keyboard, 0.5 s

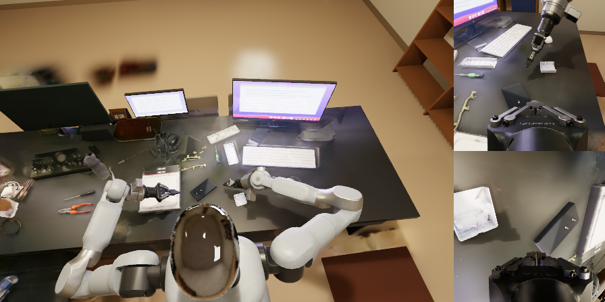R -39 1215 560, -60 75 28, -80 -60 -11, 3. L -262 1128 482, 80 56 22, 27 0 -96, 0. Camera 1278, -2 84 54, 100 2 0

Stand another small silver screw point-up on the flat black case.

R> a77 f14 w10 i31 q9 l12 x2
